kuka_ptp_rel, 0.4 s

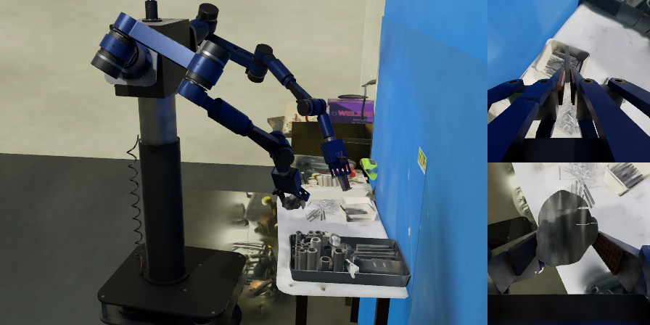R joints -28 63 -62 115 30 -51, 501 -113 99, 13 49 -86, 97 -26 0, 66. L joints 19 89 -32 -99 28 10, 671 77 104, 38 -41 -83, -73 -68 0, 7. Torso joints 166. Base. Camera 704 -1744 851, -22 91 -34, 97 23 0

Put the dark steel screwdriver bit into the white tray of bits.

R: PTP_REL {A1 0.00, A2 0.38, A3 0.67, A4 -0.63, A5 0.17, A6 1.85}
R: GRIP(61.1)
L: PTP_REL {A1 0.05, A2 1.17, A3 2.40, A4 -1.82, A5 0.08, A6 2.29}
L: GRIP(2.3)
